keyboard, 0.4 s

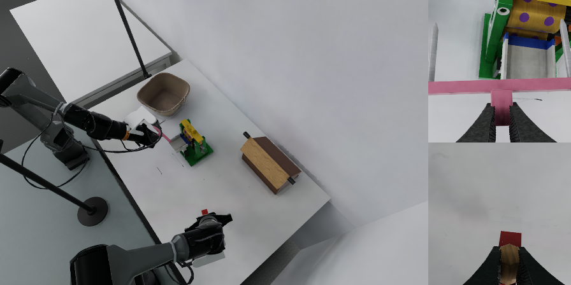R -27 811 178, -7 92 39, -95 6 -30, 15. L -221 751 460, 53 79 30, 67 -17 -72, 13. Camera 902, -1 86 50, 100 1 0

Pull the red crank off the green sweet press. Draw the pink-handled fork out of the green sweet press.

R> f25 s10 k1 e2 x15 L> a50 f54 w54 i11 e12 j6 x13
